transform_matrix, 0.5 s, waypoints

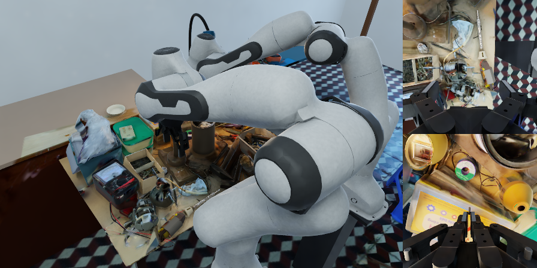R 666 47 212, 23 19 -95, -56 83 3, 4. L 327 298 304, 1 -1 -100, -100 0 -1, 85. Camera -318 644 931, 64 -45 -62, -57 -82 0
right matrix: -0.799 -0.556 0.231 0.666 -0.522 0.831 0.192 0.047 -0.298 0.033 -0.954 0.212; gripper: 0.004
left matrix: 0.000 -1.000 0.006 0.327 -1.000 0.000 -0.007 0.298 0.007 -0.006 -1.000 0.304; gripper: 0.085

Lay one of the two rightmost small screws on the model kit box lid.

right matrix: -0.790 -0.569 0.226 0.706 -0.546 0.822 0.160 0.083 -0.277 0.003 -0.961 0.172; gripper: 0.000
